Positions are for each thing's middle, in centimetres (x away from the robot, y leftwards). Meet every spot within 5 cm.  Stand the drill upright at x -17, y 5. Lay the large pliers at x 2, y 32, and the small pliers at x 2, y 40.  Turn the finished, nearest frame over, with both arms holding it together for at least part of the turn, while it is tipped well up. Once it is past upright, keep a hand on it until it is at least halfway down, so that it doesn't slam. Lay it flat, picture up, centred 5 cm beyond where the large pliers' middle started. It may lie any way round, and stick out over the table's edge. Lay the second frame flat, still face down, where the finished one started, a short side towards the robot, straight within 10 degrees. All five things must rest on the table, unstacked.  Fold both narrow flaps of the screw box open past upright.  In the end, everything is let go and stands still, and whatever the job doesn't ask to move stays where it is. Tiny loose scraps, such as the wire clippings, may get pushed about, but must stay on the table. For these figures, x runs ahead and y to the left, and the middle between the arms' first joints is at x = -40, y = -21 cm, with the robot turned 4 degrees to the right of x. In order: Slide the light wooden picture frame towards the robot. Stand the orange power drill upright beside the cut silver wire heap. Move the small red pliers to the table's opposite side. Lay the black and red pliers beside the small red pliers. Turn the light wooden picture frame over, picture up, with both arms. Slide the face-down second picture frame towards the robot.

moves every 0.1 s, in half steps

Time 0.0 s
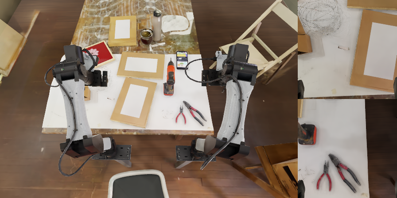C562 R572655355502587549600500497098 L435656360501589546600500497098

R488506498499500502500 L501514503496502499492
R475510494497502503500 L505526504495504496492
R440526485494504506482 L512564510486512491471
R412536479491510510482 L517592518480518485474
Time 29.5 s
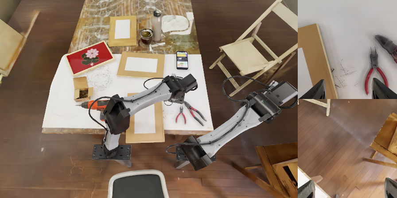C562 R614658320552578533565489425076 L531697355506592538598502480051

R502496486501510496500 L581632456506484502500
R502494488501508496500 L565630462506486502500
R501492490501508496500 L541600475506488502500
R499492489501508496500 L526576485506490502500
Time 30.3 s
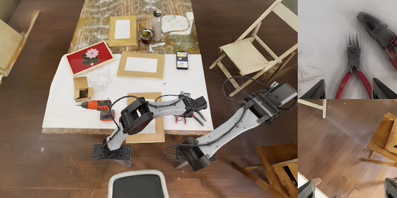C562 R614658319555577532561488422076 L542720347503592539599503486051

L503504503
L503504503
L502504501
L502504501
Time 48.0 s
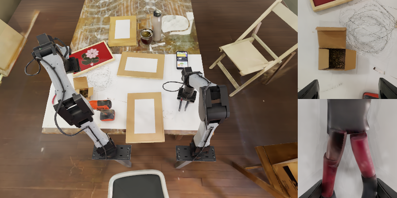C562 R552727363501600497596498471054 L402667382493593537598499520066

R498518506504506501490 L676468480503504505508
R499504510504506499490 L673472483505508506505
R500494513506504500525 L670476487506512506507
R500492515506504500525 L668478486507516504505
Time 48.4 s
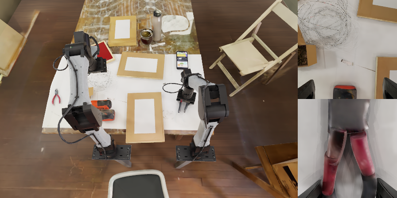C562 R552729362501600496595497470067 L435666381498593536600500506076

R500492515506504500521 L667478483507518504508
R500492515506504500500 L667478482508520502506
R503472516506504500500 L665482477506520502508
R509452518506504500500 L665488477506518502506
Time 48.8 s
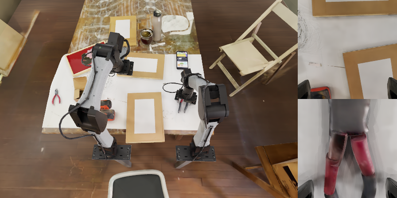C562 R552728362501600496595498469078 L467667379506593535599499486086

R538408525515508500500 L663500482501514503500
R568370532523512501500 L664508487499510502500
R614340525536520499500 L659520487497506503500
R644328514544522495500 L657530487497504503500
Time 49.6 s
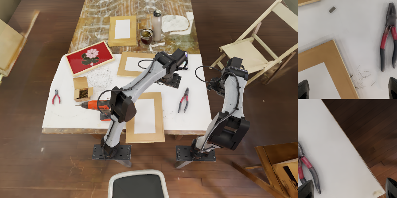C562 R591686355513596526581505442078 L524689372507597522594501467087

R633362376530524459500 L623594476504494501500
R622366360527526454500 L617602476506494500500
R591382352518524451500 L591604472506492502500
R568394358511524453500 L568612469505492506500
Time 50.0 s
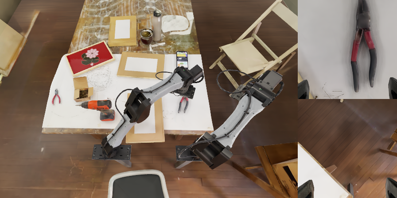C562 R610667332540585534567498426078 L544709367509597521594499466087

R537422390503516463500 L543592476505492506500
R523442419499510470500 L524570483505492506500
R509466457497502482500 L509530492507492504500
R505480478497498491500 L502504501507492504500
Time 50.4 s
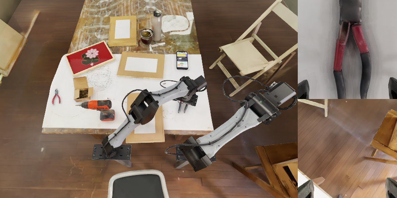C562 R614660320553578532561490421078 L549721364507598520594500467087

R501486490497498495500 L499494502508494502500
R502486492 L501492503508496502500
R502486492 L501490503508496502500
R502486492 L501490503508498502500
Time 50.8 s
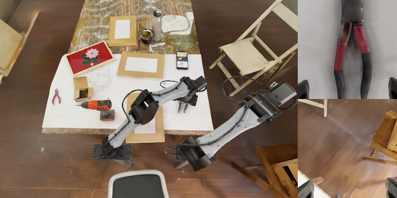C562 R614659320554578532561489422078 L549721364506598521595501468087

R502490494 L501490503506498502500
R501494496 L501492503
R501496498 L501492504
L501492503
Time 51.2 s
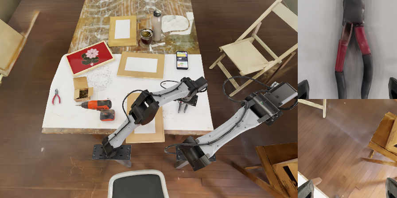C562 R614658319555577532561488422078 L548721364504597523595503469087

L502492501
L502494501
L502496501
L502496501
L502496501
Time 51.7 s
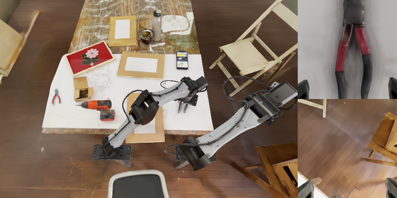C562 R614658319555577531561488422078 L549720364505597524595503469087

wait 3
L503508499
L503518499
L507538498
L509560497
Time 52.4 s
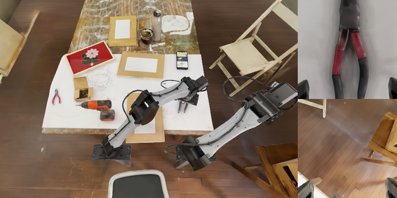C562 R614658319555577531561488422078 L551720365508596525595501469087

L500576494
L492582491495500509500
L489568494496500507500
L490554497
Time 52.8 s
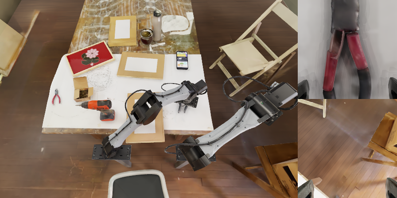C562 R614658319555577531561488422078 L551729365507597525595501469087

L489540494
L489532494
L489530494496500505500
L489528494
L489528494
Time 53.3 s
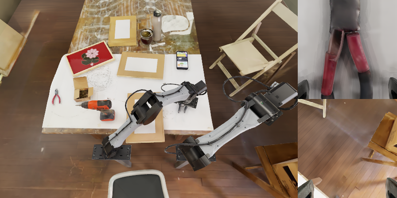C562 R614658319555577531561488422078 L551730365507597525595501469087

L489526494
L490522497497500503460
L492518498497500503460
L489518494496500505460
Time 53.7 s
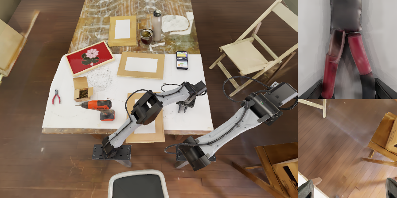C562 R614658319555577531561488422078 L551731365507596526595501469054

L492518493496500505460
L492518493496500505460
L492518493496500505460
L491516495
L491516495
L492516493
L494516494
L493516496
L493516496
L493504496
L494490494
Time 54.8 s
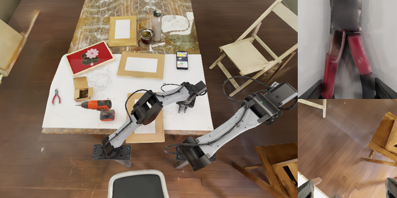C562 R614658319555577531561488422078 L551731365507596525595502469054

L490456493
L487422489
L483392488
L488364490506500487490
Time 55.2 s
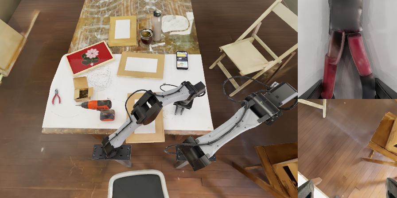C562 R614658319555577531561488422078 L544730361496598518594510468054

L497354495510500480490
L506348502514500475490
L521358513520500471490
L524372516519500473490
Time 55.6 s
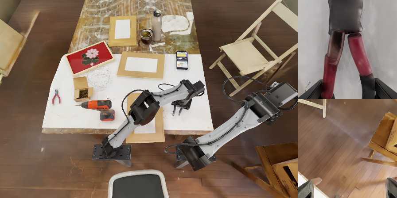C562 R614658319555577531561488422078 L541725358494599516594510468054

L524384518519500474490
L524392518518500476490
L524390518518500476490
L524390518518500476490
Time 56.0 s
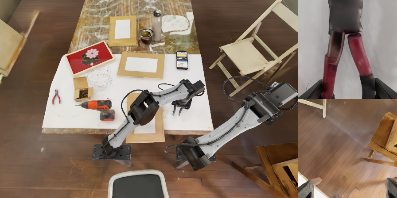C562 R614658319555577531561488422078 L541724358495599516594510468054

L524394518518500476490
L524404518517500478490
L520424515514500483490
L512454510510500488490
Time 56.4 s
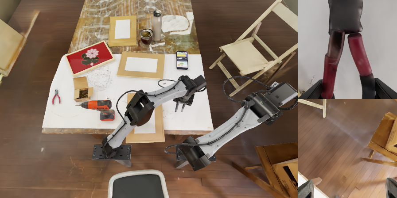C562 R614658319555577531561488422078 L544712360504597522595503469054

L503482505505500497490
hold
L500508500
L501508498
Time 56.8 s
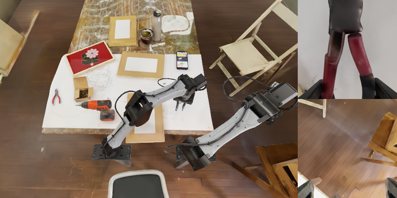C562 R614658319555577531561488422078 L544710360505597524595503469054

L501508498
L500508500
L499508502
L499508502
L500508500
L499508502
L499508502
L497488510500500500490
L495470517
L483430534501500496490
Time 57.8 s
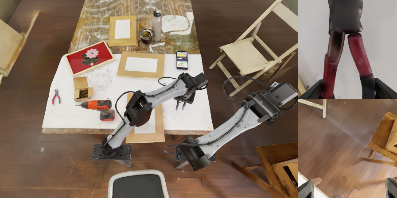C562 R614658319555577531561488422078 L544706360505597524595503468054

L471400552504498493490
L439376567507498490490
L418368568509498490490
L388374557509500492490
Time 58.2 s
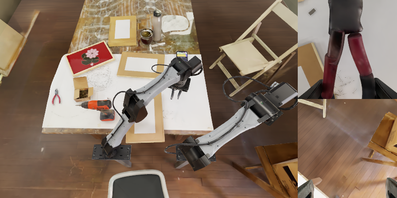C562 R614658319555577531561488422078 L533688370505596526596503472054

L376362549512500487490
L356368532517500486490
L339378518518498489490
L325410503517496493490
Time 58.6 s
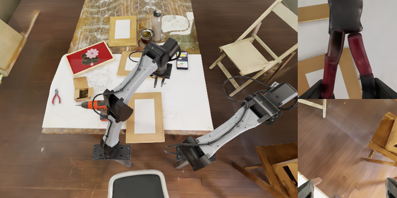C562 R614658319555577531561488422078 L508669378507593535598501478054

L321444502514496496490
L319476502508492501490
L321492502504488501490
L325500501504484501490
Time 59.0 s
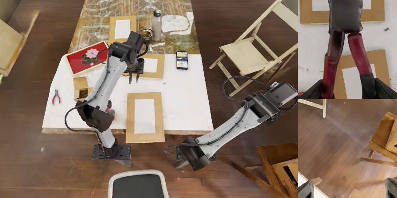C562 R614658319555577531561488422078 L475663380502591541600502491054

L327504502503482499490
L329502498503480499490
L329504498503480497490
L332502495501480496490
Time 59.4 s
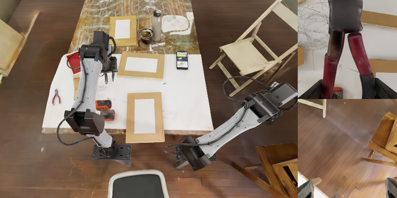C562 R614658319555577531561488422078 L446663381493591542600504509054

L333502491501482496490
L337500491501486498490
L338500495501490498490
L336504507498500499490
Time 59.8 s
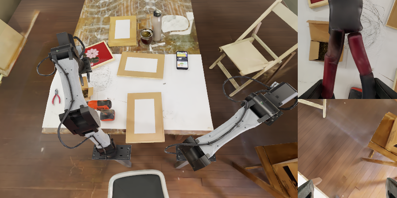C562 R614658319555577531561488422078 L410662378483591538596506529054

L337510511494508498490
L338526522494520500490
L341538532494530500490
L352566531492538498490
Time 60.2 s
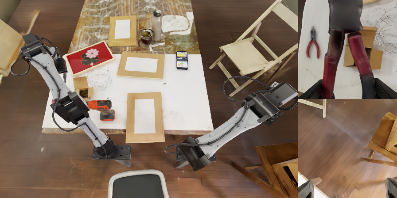C562 R614658319555577531561488422078 L379666379481593531596510528054

L359588527493540496490
L387620525494536492490
L408642525493532487490
L448660532495526484490
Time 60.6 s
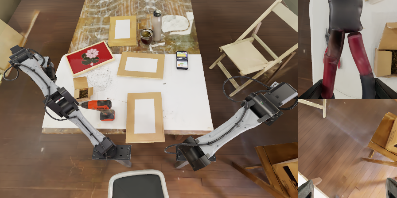C562 R614658319555577531561488422078 L357687381486596525598510515054

L473676538496520480490
L501672523498514479490
L518668510496510478490
L525622502500506481490
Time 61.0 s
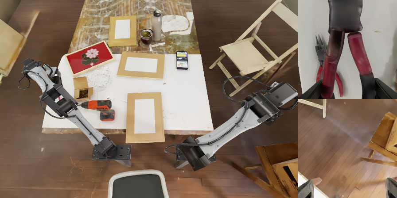C562 R614658319555577531561488422078 L353714385491597522599507510054

L525574500503506484490
L520550502506504487490
L520550504508504488490
L522556503506504487490
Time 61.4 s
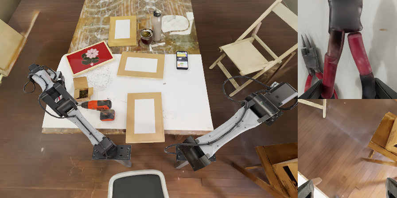C562 R614658319555577531561488422078 L353722384492597521599506510054

L523558499506504487490
L523550501506504487490
L523544499506504487490
L520532502506504487490
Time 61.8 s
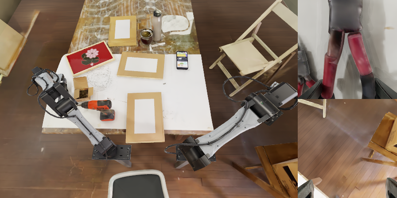C562 R614658319555577531561488422078 L354728384492597521599506510054

L520524502506504487490
L520520502506504487490
L520520502506504487490
L520520502506504487523
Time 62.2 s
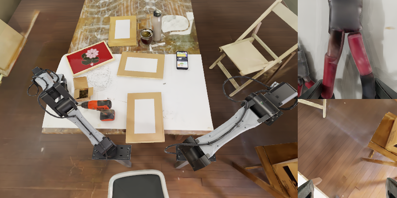C562 R614658319555577531561488422078 L354728384492597521599506510055

L520520502506504487523
L518518502506504489519
L514518496501502492500
L508512494
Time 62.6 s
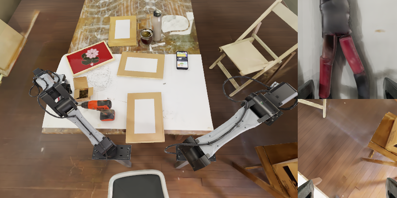C562 R614658319555577531561488422078 L356730385497597524600501508076

L502506494
L502506494
L499504496
L499490497
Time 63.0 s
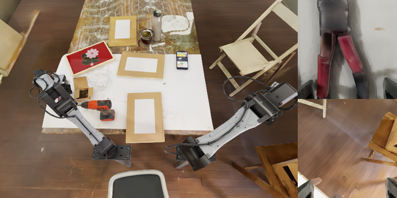C562 R614658319555577531561488422078 L357730385498597524600500508076

L498478499
L498442499
L492406504
L488374513506500508500
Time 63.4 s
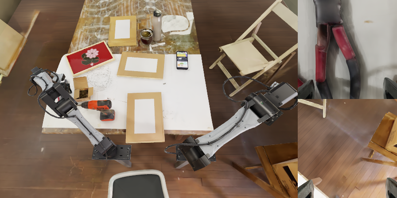C562 R614658319555577531561488422078 L358724383501598520600497508076

L488360513507500511500
L503382509509500519500
L517408505510500528500
L545438489506500540510
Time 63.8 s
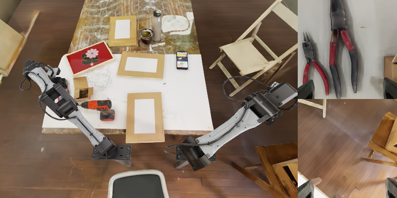C562 R614658319555577531561488422078 L358710383493597525600505508078

L571446482506500548510
L588450475504498554512
L587454469503494558508
L571460468502492553508
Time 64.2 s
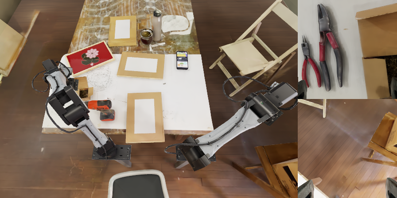C562 R614658319555577531561488422078 L374705382470590532595531504093

L555466467501488549505
L530472472501488538500
L516474476499488529500
L500474485500488521500
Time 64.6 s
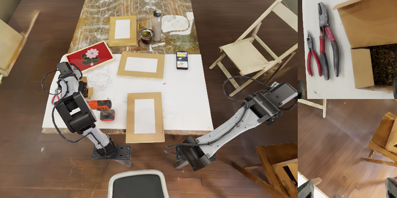C562 R614658319555577531561488422078 L381704378455584531589546504097

L496474492502490515500
L494474498505492510500
L496476499506494508500
L498476499504494508500
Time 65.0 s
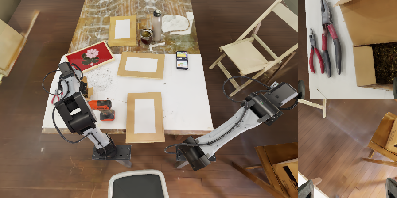C562 R614658319555577531561488422078 L381704378453583530588548505097

L498476499504494508500
L498478499505496506500
L500486500
L500492500
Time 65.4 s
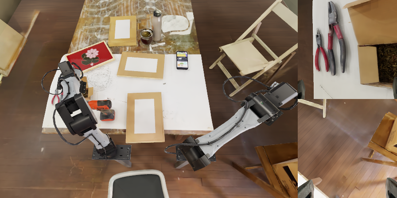C562 R614658319555577531561488422078 L381701377450581531586550508097

hold
hold
hold
L499506502499500504500
L499510504499500508500
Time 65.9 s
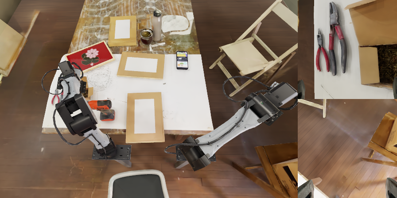C562 R614658319555577531561488422078 L380700378448580531585552509097

L499524504497502516500
L498538499493504521500
L497546497490504524500
L494550494488504524500
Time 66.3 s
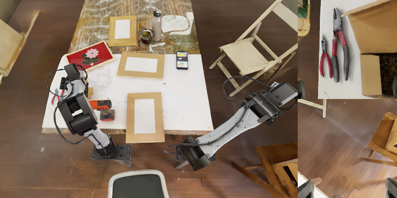C562 R614658319555577531561488422078 L381704380441574534580559510097

L490558491488502519500
L488570486486500512500
L488574484483500507500
L492568485484502503500
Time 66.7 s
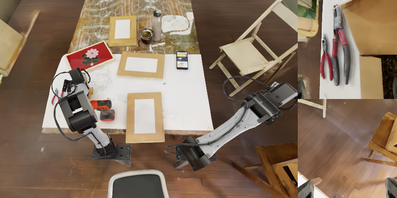C562 R614658319555577531561488422078 L379710380434568533574567509097

L493548489487502502500
L495536490489502501500
L497530491490502499500
L497528491490502499500
